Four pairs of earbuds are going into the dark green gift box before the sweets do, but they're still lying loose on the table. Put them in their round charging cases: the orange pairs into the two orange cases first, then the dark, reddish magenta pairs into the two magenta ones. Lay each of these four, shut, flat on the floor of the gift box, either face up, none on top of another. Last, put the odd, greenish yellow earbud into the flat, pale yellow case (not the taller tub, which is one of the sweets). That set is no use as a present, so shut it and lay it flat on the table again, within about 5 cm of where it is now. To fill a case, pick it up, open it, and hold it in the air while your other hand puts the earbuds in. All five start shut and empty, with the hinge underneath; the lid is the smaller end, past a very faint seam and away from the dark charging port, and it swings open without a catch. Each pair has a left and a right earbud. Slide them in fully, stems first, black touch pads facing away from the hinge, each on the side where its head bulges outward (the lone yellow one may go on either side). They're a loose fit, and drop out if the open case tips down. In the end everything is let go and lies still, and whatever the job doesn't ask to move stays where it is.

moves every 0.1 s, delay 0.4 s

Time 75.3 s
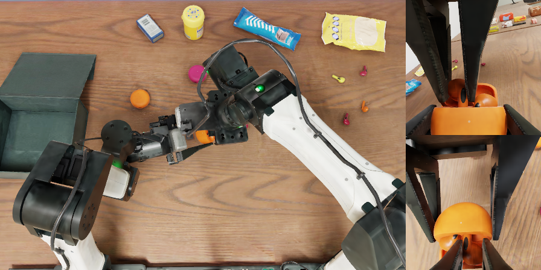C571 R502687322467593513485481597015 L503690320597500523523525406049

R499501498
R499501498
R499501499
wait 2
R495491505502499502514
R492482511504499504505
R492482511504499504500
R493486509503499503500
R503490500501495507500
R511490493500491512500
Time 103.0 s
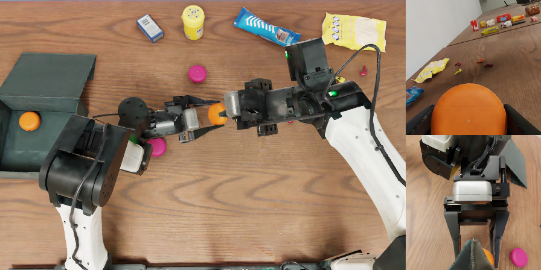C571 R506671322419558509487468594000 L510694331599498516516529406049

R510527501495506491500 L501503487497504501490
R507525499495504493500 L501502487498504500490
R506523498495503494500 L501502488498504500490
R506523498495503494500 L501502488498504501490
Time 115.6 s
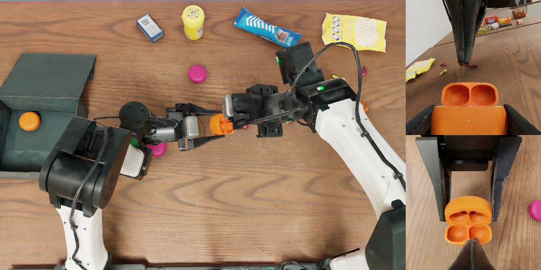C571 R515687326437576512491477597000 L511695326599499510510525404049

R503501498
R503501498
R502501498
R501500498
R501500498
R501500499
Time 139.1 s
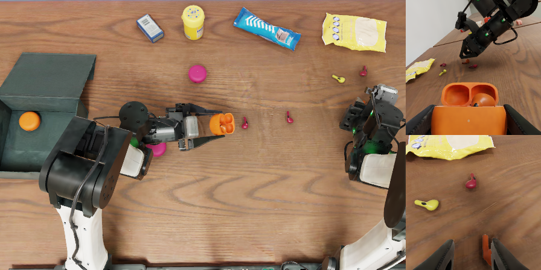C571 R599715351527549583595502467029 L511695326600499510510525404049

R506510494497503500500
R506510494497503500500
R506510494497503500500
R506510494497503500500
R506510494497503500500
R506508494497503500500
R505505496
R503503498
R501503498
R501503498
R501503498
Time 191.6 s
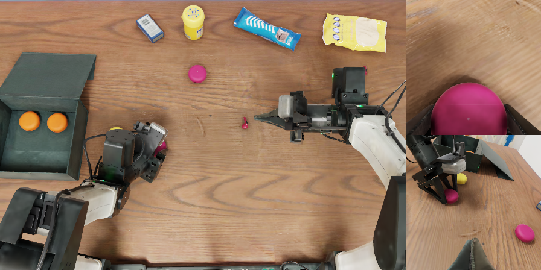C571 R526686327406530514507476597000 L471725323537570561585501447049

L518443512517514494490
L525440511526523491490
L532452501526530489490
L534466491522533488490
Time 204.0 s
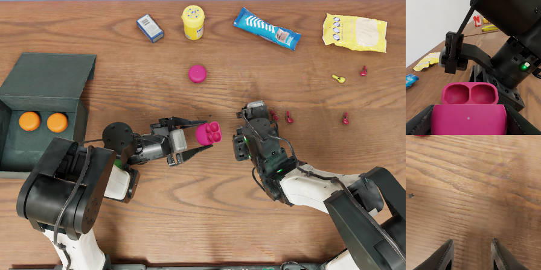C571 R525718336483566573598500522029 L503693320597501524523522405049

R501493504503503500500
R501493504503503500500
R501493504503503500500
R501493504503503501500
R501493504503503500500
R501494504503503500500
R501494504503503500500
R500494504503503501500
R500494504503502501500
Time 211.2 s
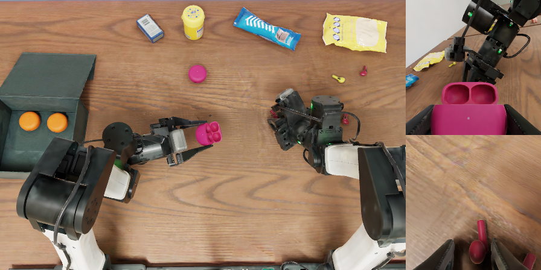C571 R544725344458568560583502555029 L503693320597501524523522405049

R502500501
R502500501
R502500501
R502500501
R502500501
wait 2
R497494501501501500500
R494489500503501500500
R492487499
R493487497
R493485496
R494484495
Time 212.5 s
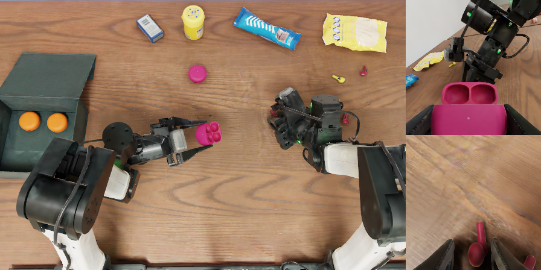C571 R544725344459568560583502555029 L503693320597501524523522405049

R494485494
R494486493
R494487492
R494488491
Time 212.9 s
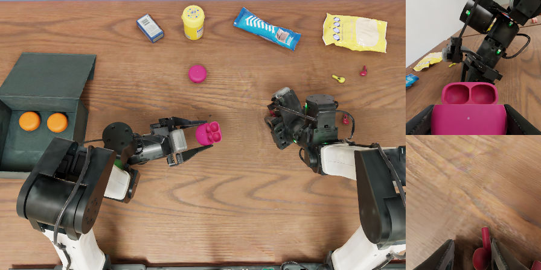C571 R542724344460569561584500555029 L503693320597501524523522405049

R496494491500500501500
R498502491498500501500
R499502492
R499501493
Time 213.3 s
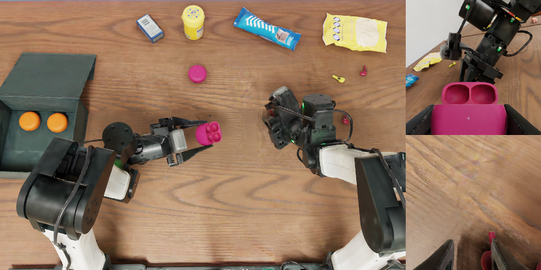C571 R540722343460568561584500555029 L503693320597501524523522405049

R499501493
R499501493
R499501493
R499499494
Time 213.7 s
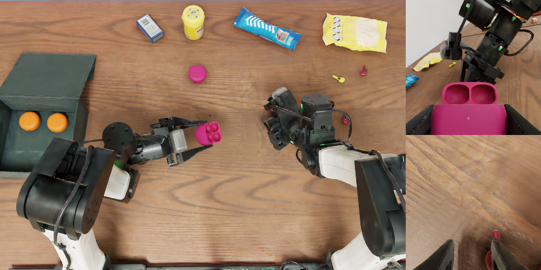C571 R540721343460569561584500555029 L503693320597501524523522405049

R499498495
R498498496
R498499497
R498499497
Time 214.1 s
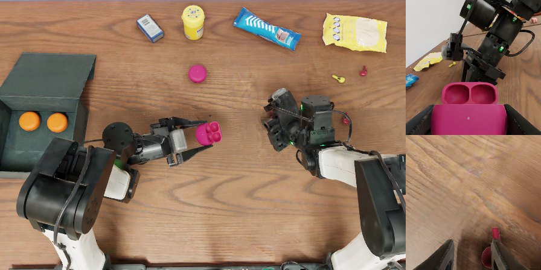C571 R540722342460569560584501554029 L503693320597501524523522405049

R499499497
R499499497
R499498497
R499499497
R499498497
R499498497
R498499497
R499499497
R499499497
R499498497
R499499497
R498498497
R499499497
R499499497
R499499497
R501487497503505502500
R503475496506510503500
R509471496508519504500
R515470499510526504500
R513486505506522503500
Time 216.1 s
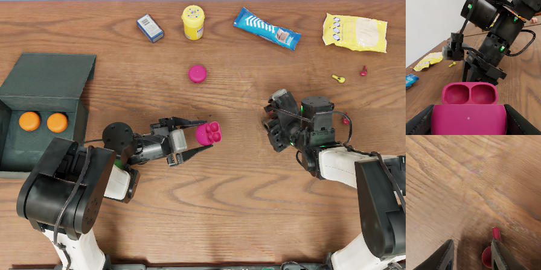C571 R540722342460569560584501554029 L503693320597501524523522405049

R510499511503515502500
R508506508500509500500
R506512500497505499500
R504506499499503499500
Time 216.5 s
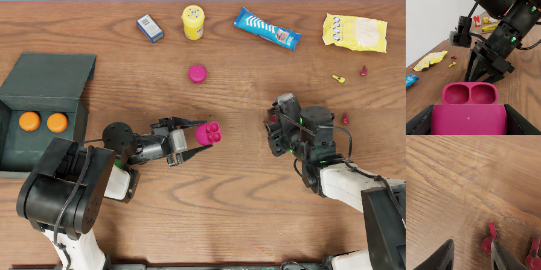C571 R540715338467564570591501541029 L503693320597501524523522405049

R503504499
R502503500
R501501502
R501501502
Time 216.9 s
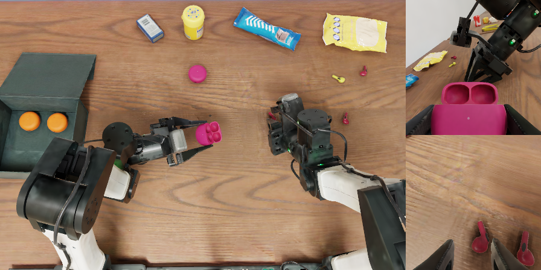C571 R542716339474563573594502533029 L503693320597501524523522405049

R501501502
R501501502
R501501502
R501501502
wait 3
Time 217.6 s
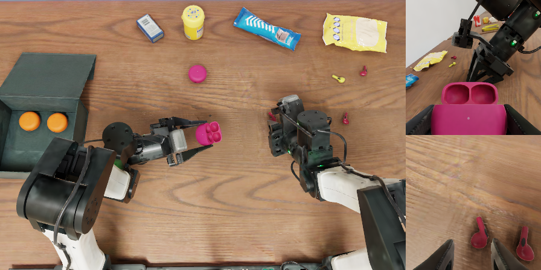C571 R543717339475564573595502532029 L503693320597501524523522405049

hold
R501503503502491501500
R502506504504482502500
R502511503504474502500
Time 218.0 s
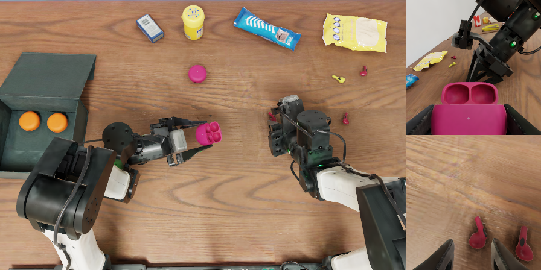C571 R543717339475564573595501531029 L503693320597501524523522405049

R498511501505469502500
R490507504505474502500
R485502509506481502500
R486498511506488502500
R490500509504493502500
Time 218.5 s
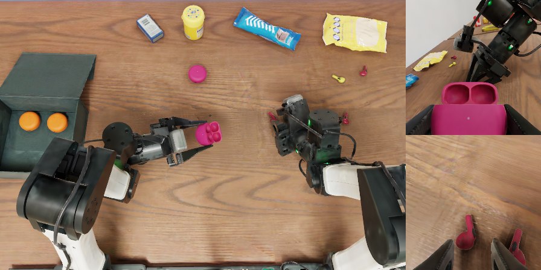C571 R546722340466563570591503542029 L503693320597501524523522405049

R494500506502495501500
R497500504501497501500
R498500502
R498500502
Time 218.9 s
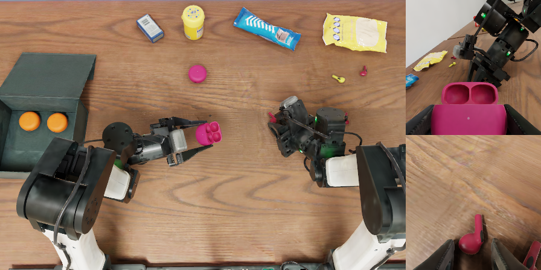C571 R544725341454560566583502556029 L503693320597501524523522405049

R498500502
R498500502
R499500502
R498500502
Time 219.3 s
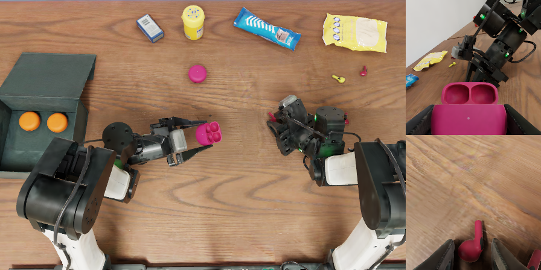C571 R543725342453558566582502557029 L503693320597501524523522405049

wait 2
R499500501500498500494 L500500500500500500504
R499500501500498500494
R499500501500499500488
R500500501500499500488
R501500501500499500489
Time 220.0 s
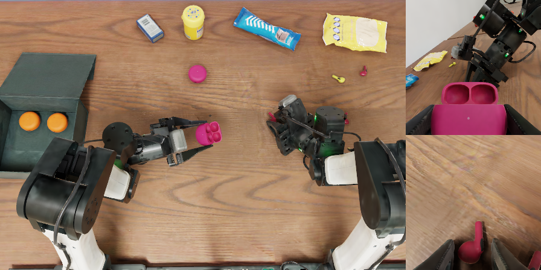C571 R543725342453558566582502557028 L503693320597501524523522405049

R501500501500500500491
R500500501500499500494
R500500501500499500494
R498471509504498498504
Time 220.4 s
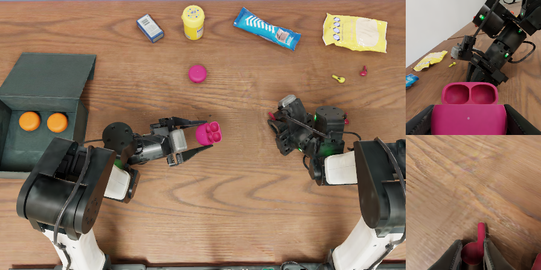C571 R543725342452558566582503558017 L503693320597501524523522405049

R496442517508496497500
R495430512508487490500
R492425509510478483500
R489433500510471477500
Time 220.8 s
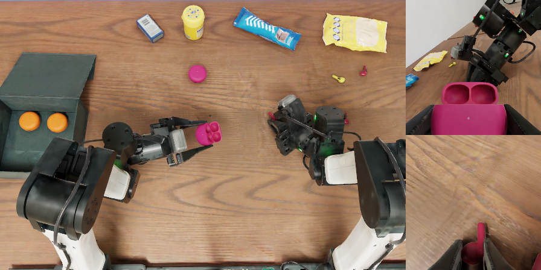C571 R543725342451559565581503558017 L503693320597501524523522405049

R487440496512466475500
R485442494515464474500
R486443494518464473500
R487443493520465473500
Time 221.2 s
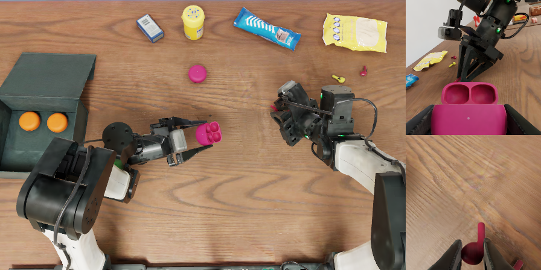C571 R542711342451568554574500567017 L503693320597501524523522405049

R489445492522465473500
R489446491523466475500
R489448489524466475500
R489449488526467477500
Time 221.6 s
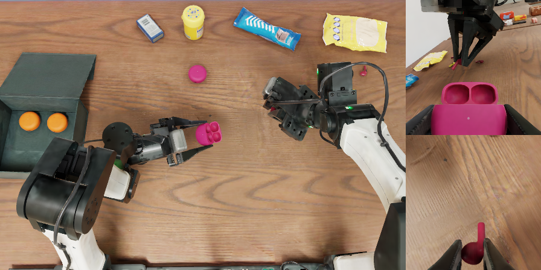C571 R538700337451578539548487587017 L503693320597501524523522405049

R488449486527467478500
R487451485528468481500
R485452484529468483500
R481473479525470485500 L509494506503504499500
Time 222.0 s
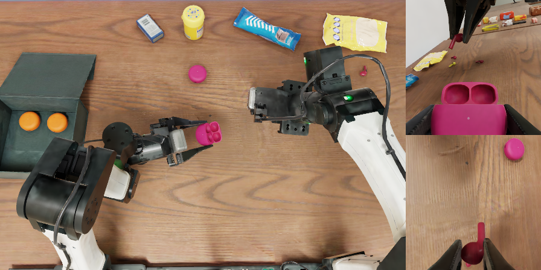C571 R532686331458584534504464593017 L503693320597501524523522405049

R476494475520472486500 L518487512506508499500
R479517483511481489500 L525488511506512499500
R486535491503491491500 L527495504503514499500
R496527498501497494500 L517508492497511501500
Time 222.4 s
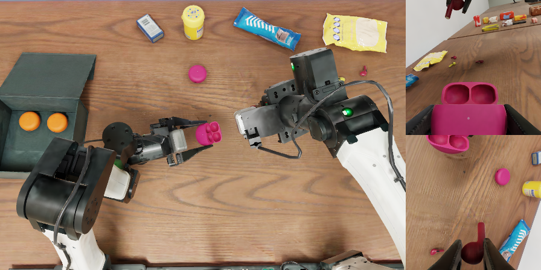C571 R526674326460582541466445576017 L503692320597501524523522405049

R501517498499500496500 L507517485493508502500
R503506498 L502513487495505502500
R502502498 L501512490496504501500
R502502498 L502509492497503501500
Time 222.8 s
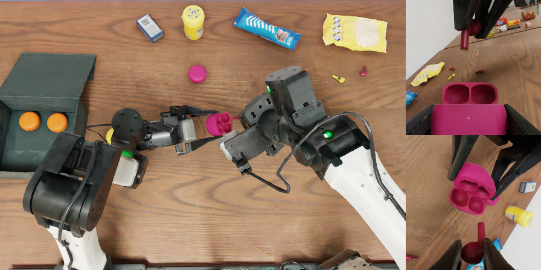C571 R518678322459580542447441560017 L509689323599498516516527405049

R502502498 L502508493497503501500
R502502498 L502507494497503501500
R502502498 L502507494497503501500
R502502497 L502507494497503501500
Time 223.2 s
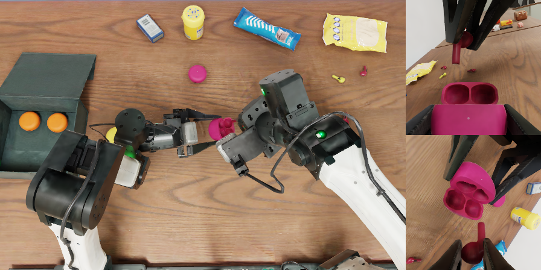C571 R518681322460582542445442561017 L510690322599499513512525404049

R502502498 L502506494498502501500
R501500498 L502506495498502501500
R500499498 L502506495498502501500
R500499498 L502506495498502501500
R501498499 L502506495498502500500
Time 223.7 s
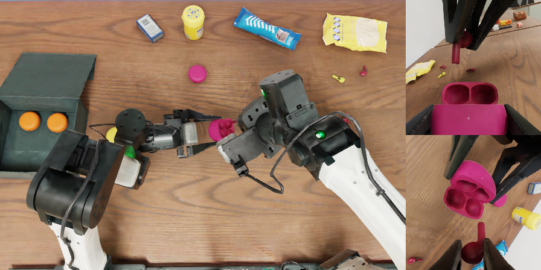C571 R518681322461582542445443561017 L510691321599500512512524404049

R501498499 L502506495498502500500
R501498499 L502506495498502501500
R501498499 L502505495498502501500
R501498499 L501504496
R501498499 L501503496
R501498499 L501503496
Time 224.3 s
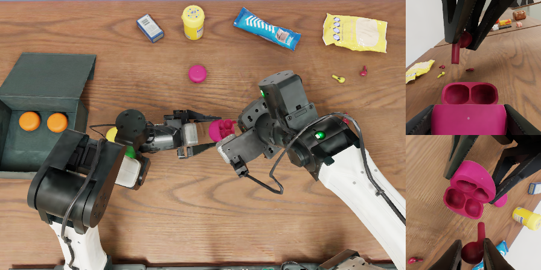C571 R518681322461582542445443561017 L510691321599500512512524404049

R501498499 L501503496
R501498499 L501503496
R501498499 L501503496
L501502497
L501502497
L501501498
hold
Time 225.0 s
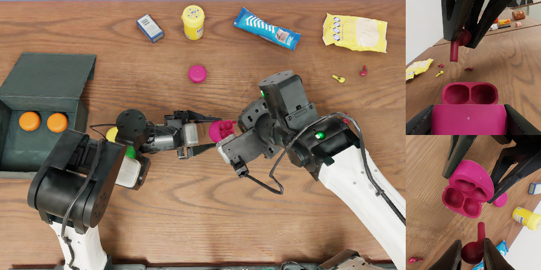C571 R518681322461582542445443561017 L510692321599500512511523403049

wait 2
R497504498
R495508497499501502500
R492511496499501503500
R492512496498502504500
R491512495497503504500
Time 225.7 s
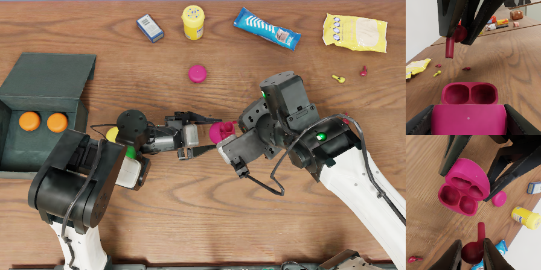C571 R518681321461582542445442560017 L510692320599501511510522403049

R491511495497503504500
R493507497498503503500
R496504498498502502500
R498501500
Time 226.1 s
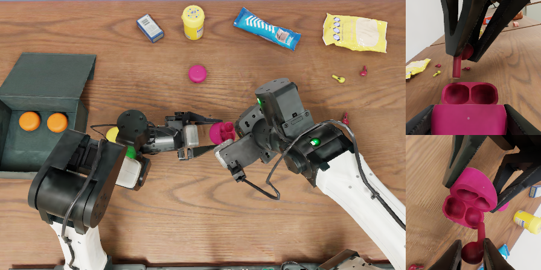C571 R517685320460581542446442560017 L510692320599501510510523403049

R498500501
R498500501
R498500501
R498500501
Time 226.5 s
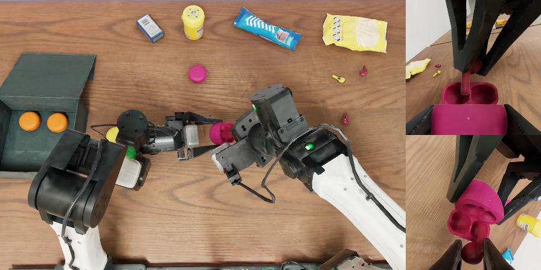C571 R515687319459581542447442562017 L510692320599501510510523403049

R498500501
R498500501
R498500501
R498500501
R498500500
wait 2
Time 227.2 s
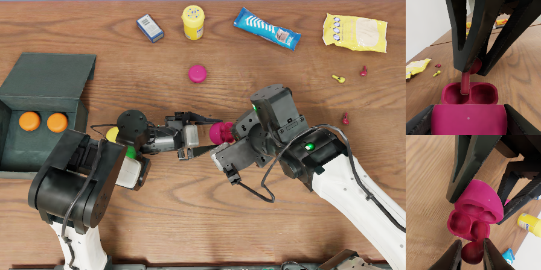C571 R515687319459581542449442563017 L510692320599501510510523403049

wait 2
R498502500
R497504499500500501500
R496505498
R497508496498500501500
R498509494
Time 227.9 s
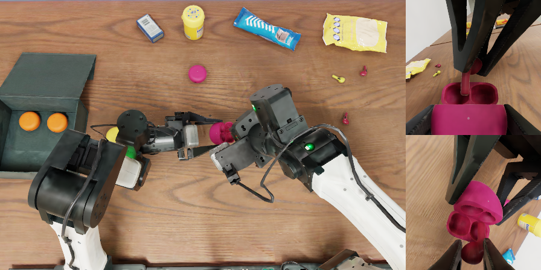C571 R515687319458581542449441563017 L510692320599501510510523403049

R498509494
R498508495
R500507497
R501507497
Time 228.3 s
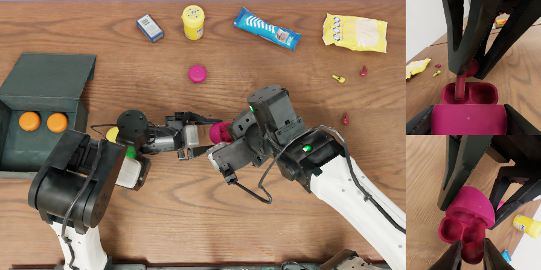C571 R513687319457579543450439562017 L510692320599501510510523403049

R501507497
R501507497
R501507497
R501507497
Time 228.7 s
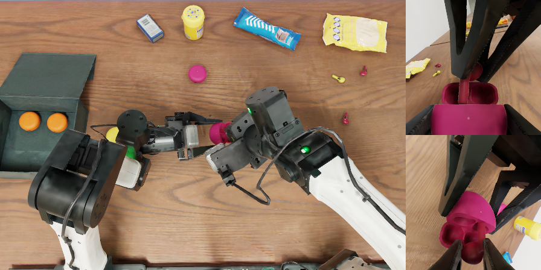C571 R512687319456579542450439562017 L510692320599501510510522403049

R501506497
R501506498
R501505498
R501505498
R501505498
R501505498
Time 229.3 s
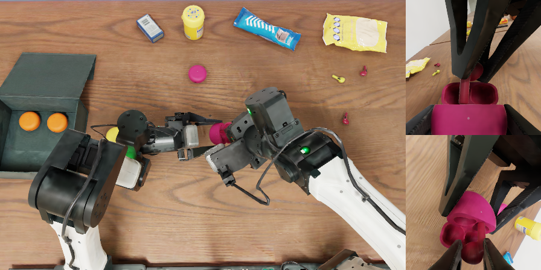C571 R512688319456579542451440563017 L510693320599501510510522403049

R501505498
R500500500500500500500
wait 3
R500488505
R500476510501501500500
R502474511500502499500
R503471512502502500500
R507469509504502501500
R511466508506502502500
R514466508507502502500
R514464507508501502500
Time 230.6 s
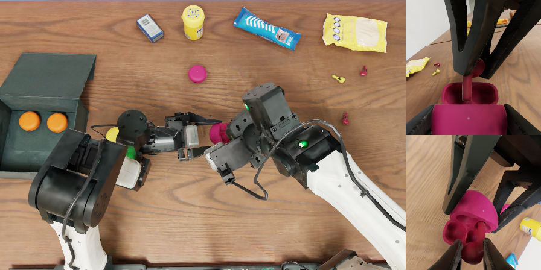C571 R513686318459583538449444565017 L510693320599501510510522403049

R506472507507500502500
R499482508506499502500
R496491507504499502500
R495497506503499502500
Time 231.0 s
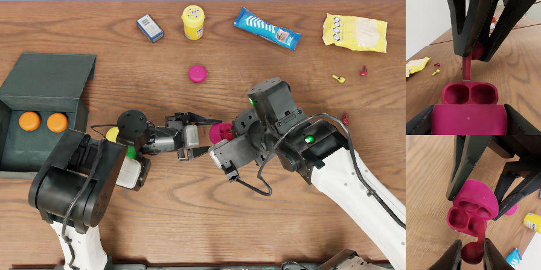C571 R516684318461584538449447568017 L510693320599501510510522403049

R499505502500500500500
R503512497498500498500
R503508497
hold
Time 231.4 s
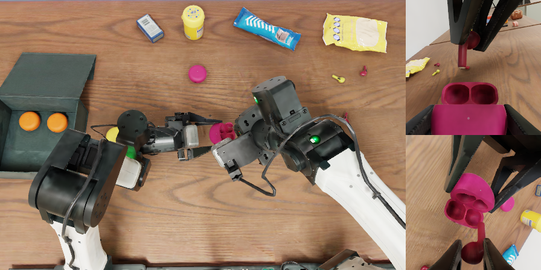C571 R516683319461583539449445567017 L510693320599501510510522403049

R500495503
R500494503
R500494503
R500494504
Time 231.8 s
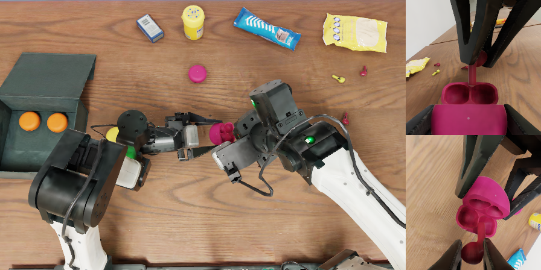C571 R517687318463585536448448568017 L510693320599501510510522403049

R500494504
R500494504
R500494503
R500494504
R500494503
R500494503
R500494503
R500494503
R500494503
R500494503
R500494503
R500494503
R500494502
R500494502
R500494502
R500494502
R500494502
R500494502
R500494502
R498495503
R497496503502500502500
R496497503502500502500
R495500502502500502500
R495502500
R496505499500499502500
R498507497
R500509495
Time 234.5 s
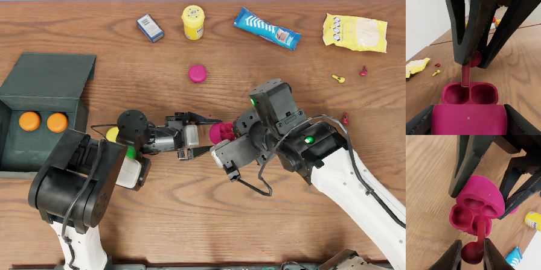C571 R516687319462584538449446567017 L510693320599501510510522403049

R501510494
R501510494
R501510493497500500500
R501510493497500500500
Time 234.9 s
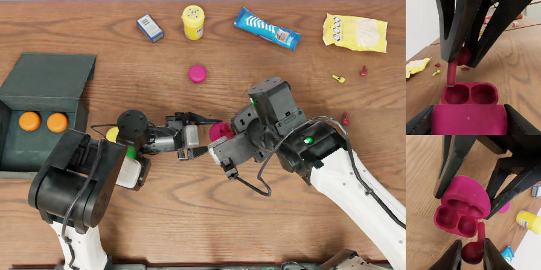C571 R514685321460582542450442564017 L510693320599501510510522403049

R501510493497500500500
R501510493497500500500
R501510493497500500500
R500508495
R500506495
R500506495
R500506495
R500505495
